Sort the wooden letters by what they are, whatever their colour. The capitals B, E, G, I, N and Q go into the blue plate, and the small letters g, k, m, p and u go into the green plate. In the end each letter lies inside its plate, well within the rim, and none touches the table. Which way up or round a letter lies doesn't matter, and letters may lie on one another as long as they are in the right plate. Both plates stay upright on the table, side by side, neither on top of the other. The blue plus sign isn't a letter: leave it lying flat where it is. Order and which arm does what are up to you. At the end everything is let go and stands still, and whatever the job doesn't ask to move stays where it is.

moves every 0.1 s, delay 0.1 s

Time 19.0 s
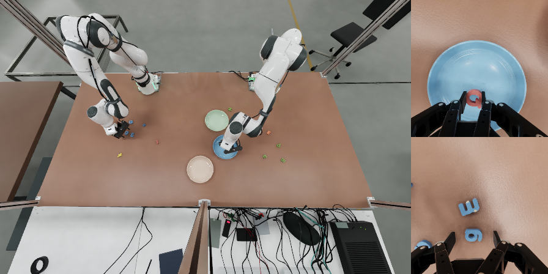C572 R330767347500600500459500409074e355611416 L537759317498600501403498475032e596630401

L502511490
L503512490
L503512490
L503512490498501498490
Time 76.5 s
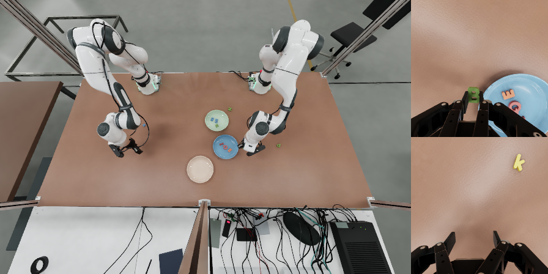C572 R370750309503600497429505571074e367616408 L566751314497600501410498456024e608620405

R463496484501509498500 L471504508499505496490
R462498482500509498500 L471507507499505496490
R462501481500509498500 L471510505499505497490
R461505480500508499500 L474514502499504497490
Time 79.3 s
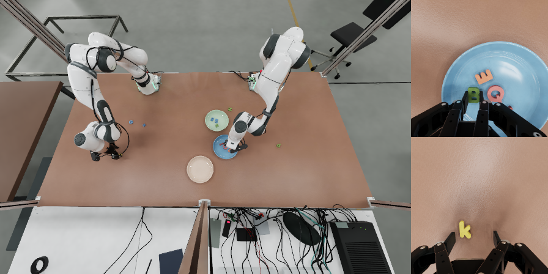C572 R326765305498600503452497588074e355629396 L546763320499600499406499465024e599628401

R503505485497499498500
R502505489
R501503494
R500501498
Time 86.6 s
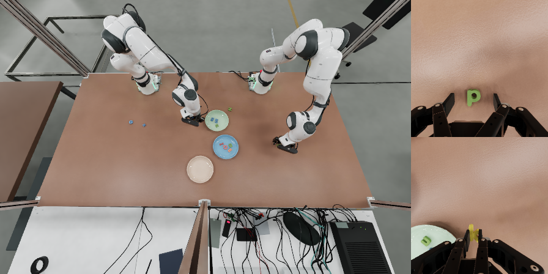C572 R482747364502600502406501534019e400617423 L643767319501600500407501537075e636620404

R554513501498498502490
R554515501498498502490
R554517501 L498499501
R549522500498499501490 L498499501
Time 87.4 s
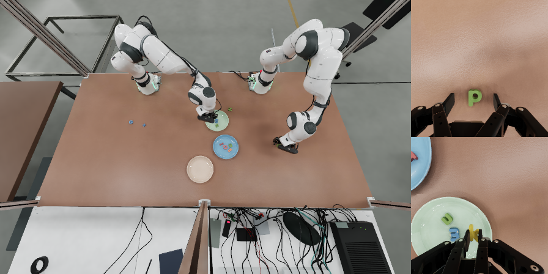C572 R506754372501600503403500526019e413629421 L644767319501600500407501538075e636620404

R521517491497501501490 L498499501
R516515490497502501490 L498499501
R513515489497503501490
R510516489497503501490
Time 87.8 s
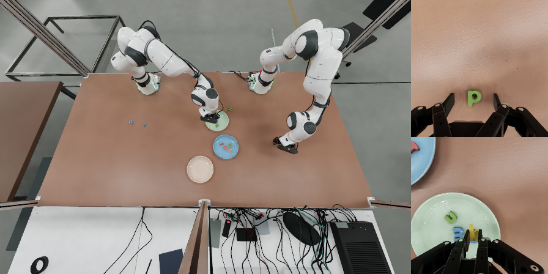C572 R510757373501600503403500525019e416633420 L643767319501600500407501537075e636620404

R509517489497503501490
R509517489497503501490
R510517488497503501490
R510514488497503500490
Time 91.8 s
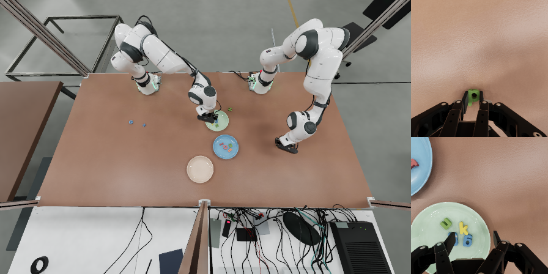C572 R502752369498600499403498526074e411627421 L643766319500600500408500538024e636619405

R454493505502494497500
R455495505502494496500 L500497499
R455495505502494496500 L500493499
R457495505502494496500 L500489499
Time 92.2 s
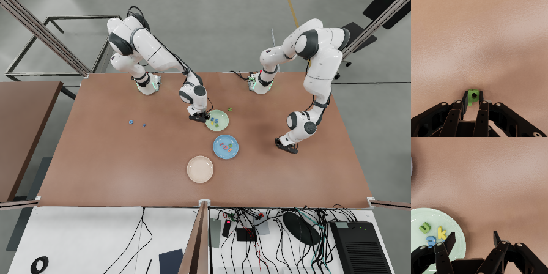C572 R486750369496600499402497522074e403619424 L643766319500600500408500538024e636619405

R457495505502494496500 L497481501
R458495505501494496500 L495474503501501500490
R459496504501494495500 L493471505501502500490
R459496504501493495500 L484470510500503500490
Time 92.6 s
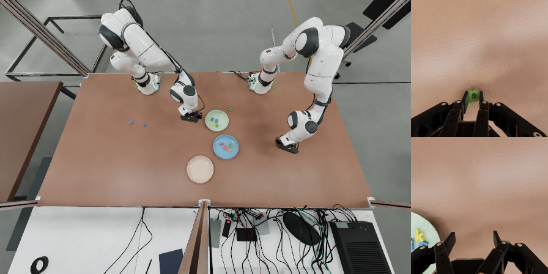C572 R471750370496600500401496517074e396613427 L642762318500600500408500539024e636617407

R458496503501493495500 L476471516500503500490
R459495503501493496500 L470474521500503500490
R460494502501493496500 L465478525500504500490
R460494502500493496500 L462482527500504500490
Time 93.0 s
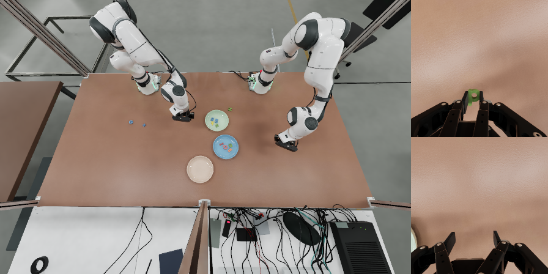C572 R456750371496600500401496511074e389609430 L636755321500600500410500543024e633613412

R462494501500494495500 L460485527500504500490
R461494500500494495500 L459488527500503499490
R459494499500493496500 L459490526500503499490
R460494498499493496500 L460491524500503499490
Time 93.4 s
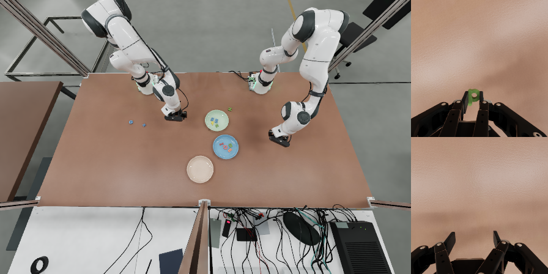C572 R442750372497600501400497505074e383605434 L624751328499600501413499549024e630609418

R459494497499493496500 L460492524499503499490
R459494497499493496500 L459493523499503499490
R460493496498493496500 L460494523499503499490
R459493495498493496500 L459495522498503500490
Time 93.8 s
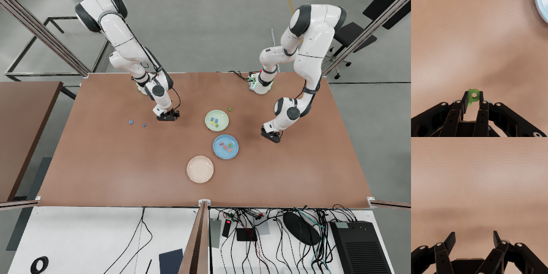C572 R428750373497600502400497499074e378603438 L611750335500600502416499554024e626607422

R459493495498493496500 L459495521498503500490
R460493495498493496500 L460495521497503500490
R459493494498493496500 L460495521497503500490
R459493494498493496500 L459495521497504500490
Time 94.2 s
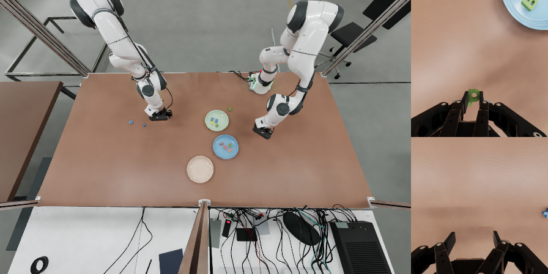C572 R413750374497600502400497493074e373601443 L599750342500600502420498559024e623605425

R459493493498494496500 L459495521498504499490
R459493493497494496500 L459494521498504499490
R458492492497494496500 L458494520498504500490
R459492492497493497500 L460494520497503500490
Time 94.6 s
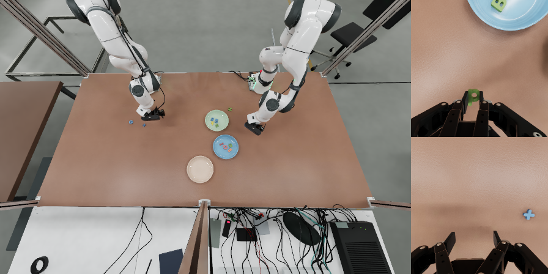C572 R399750374497600503401498488074e369600446 L587750348500600502424498565024e620604428

R457492492497493497500 L460494520497503500490
R456492491497493497500 L459495520497503500490
R456493490496493497500 L460495520497504500490
R455493490496493498500 L459495520497504500490
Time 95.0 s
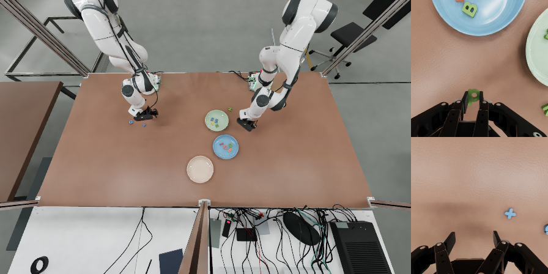C572 R385750375499600504402499483074e365599450 L574750355500600502428498570024e617604430

R454493490496493499500 L459495520497504500490
R453493489496493499500 L460495519497504499490
R452494489496493499500 L459496518497504499490
R451495489496493499500 L459497518497504499490
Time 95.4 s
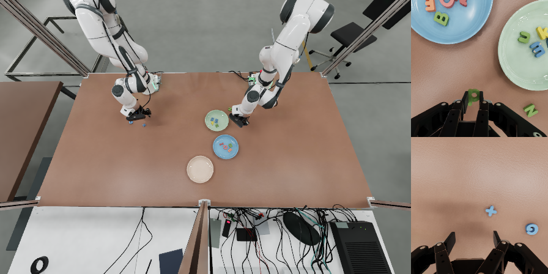C572 R372750375500600504402500478074e362599452 L562750362499600502433498574024e614604431

R451495489496493499500 L460498516497504499490
R450498489496493500500 L459500515497504499490
R450500489496493500500 L457503513498504499490
R450502489496493500500 L455505512498503500490
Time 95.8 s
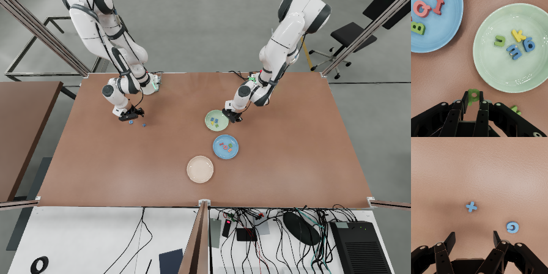C572 R358751376500600503404501473074e359599452 L551750370500600502437499578024e611604432

R450508488497494500500 L453511512499503500490
R450514488497494501500 L453516512499503500490
R452519488498495502500 L455519511
R464516487498496502500 L465517506500501500490
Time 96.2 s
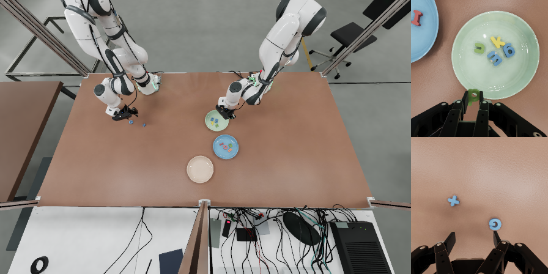C572 R345753376501600502405502469074e357599451 L540751376500600501441500581024e608605431

R472519485499496502500 L470520502499501501490
R477519483498497501500 L476521498
R479519481498497501500 L478522497499500501490
R478518482498497501500 L480521497
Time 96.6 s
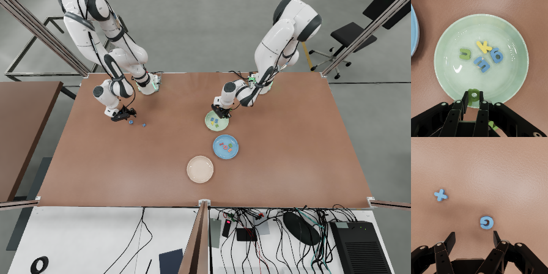C572 R340758378501600502406502467074e357600444 L534755379500600501443499582024e605608426

R481513482499498502500 L483516496
R484511482 L485515494
R486510481 L488514493
R488510481498499501500 L489515493
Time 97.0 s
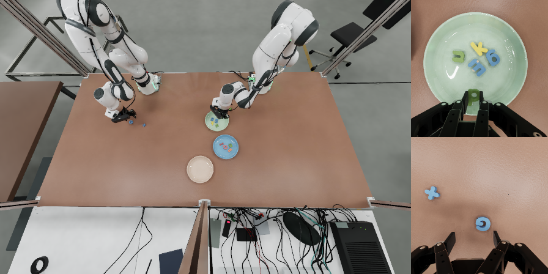C572 R338762378501600502406502466074e357601438 L532759380500600502444498583024e603610423

R489510481497498501500 L490515493
R490511482498498501500 L490516493
R489511483498498502500 L490516493
R489509483498498502500 L490513493
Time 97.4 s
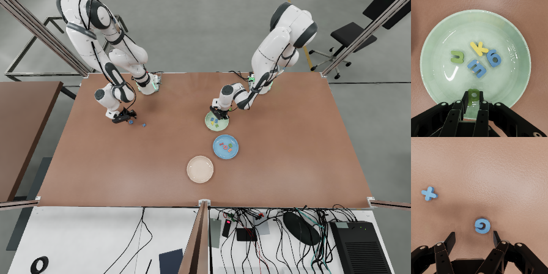C572 R338764377501600502406502466074e358602435 L532761380500600502444498583024e602611421

R488506482498499502500 L490510494
R489504482 L490508494
R489502482 L490506494
R489502482 L490506493
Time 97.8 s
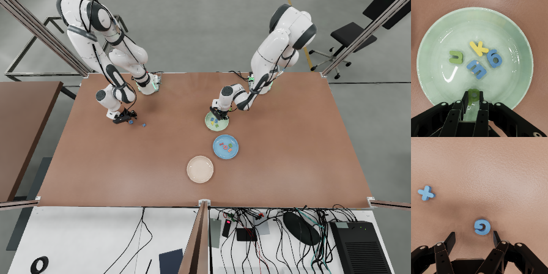C572 R337765377501600502406501466074e358603432 L532763380500600503444498583024e601612420

R490502483 L491506493
R491502486 L492506495
R493503491 L494505497
R496503495 L497503498
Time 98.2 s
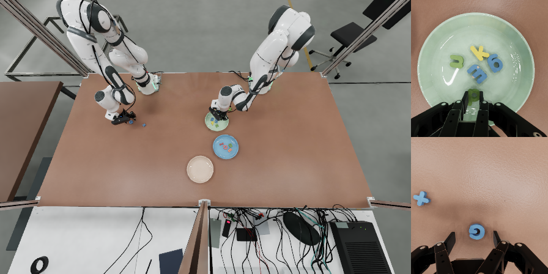C572 R335765374500600500406500466074e358604431 L530764379500600501443499582024e600613419

R499501499
hold
R502498501 L501498500
R502497501 L501498501
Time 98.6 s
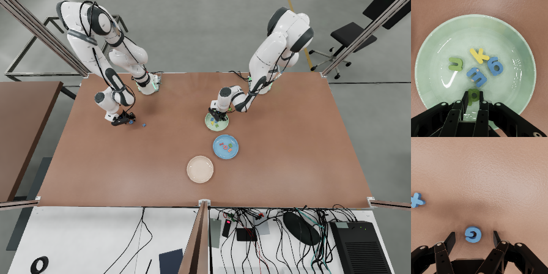C572 R334767373499600501406500465074e358604428 L529765378500600501443499582024e600614418

R502497501 L501498501
R502497501 L501498501
R502497501 L501498501
R502497501 L501498501
R502497501 L501498501
R502497501 L501498501
R502498501499499499460 L501493501499501500540
R502498501500499499460 L501488501499501500540
R502499502500499499460 L502480501499502499540
R501500503500499499460 L503473501500503499540
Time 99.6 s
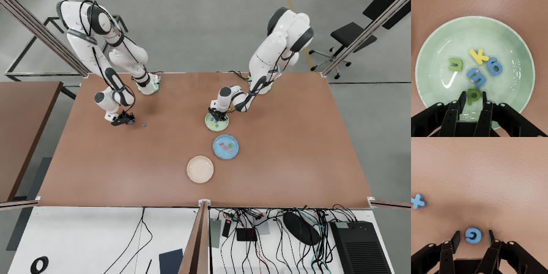C572 R335766372500600500407500464050e358604429 L528764378499600500443499582042e600613419

R501500503500499499460 L508466505500508499526
R501500503500500500468 L512461508501512499513
R500494502500500500471 L519463514501516499500
R500487501500500500471 L525466519502518499500
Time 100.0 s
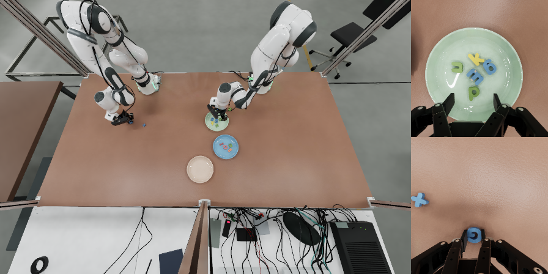C572 R335766373500600500407500464029e358604430 L527756378499600499450501586075e602610423

R505475498500500500471 L530474524501519499500
R511464497 L532480527501520499500
R524463493499502499490 L530486525501518499500
R536465491 L527490523501517499500
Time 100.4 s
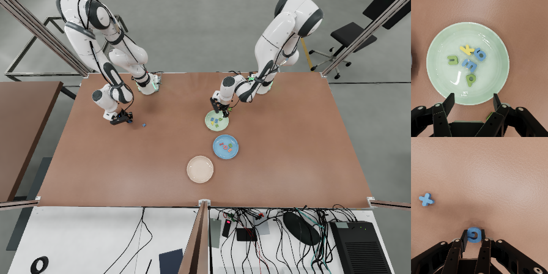C572 R336760372500600500407500463029e357602436 L532749384499600499467500594075e607605433

R542471490498501498490 L524492519501515500500
R546480489 L522494518500514500500
R546487488499501499490 L521495517500514500500
R546491487 L520496516500514501500
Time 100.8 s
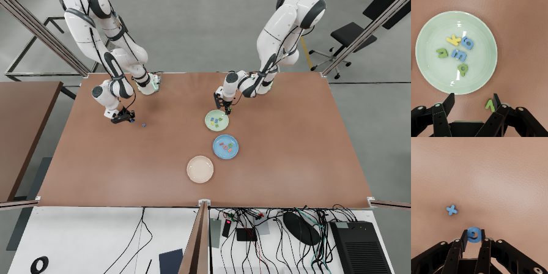C572 R348751369503600497407502462029e358599447 L538748390501600500482500598075e609602440

R547495486500502499490 L519496516500514501500
R548497485 L519497516500514501500
R548497483499503498490 L519498516499514501500
R549497479499503498490 L519500517499514501500
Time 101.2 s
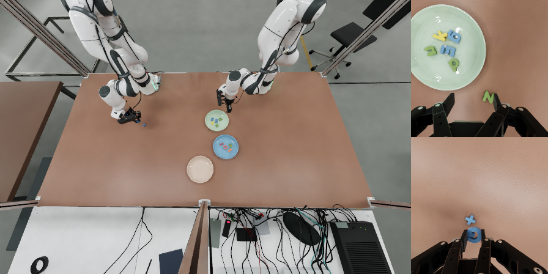C572 R362749366505600496408503461029e360599449 L542748394501600501496499600075e610601446

R549498477499503498490 L519502518499514501500
R549500476498503499490 L518503518499514501500
R549503475499503499490 L516508517499514501500
R550506475499502499490 L515512516499514501500
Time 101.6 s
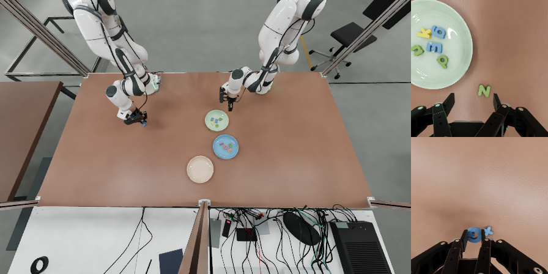C572 R376747363508600494408505461029e362599448 L547750398501600500509500600075e611600449

R550509474499502499490 L514516515500514501500
R550510473499503499490 L511519511500511501500
R551511473499503499490 L507521508500509501500
R552511474499503498490 L503524506501507501500
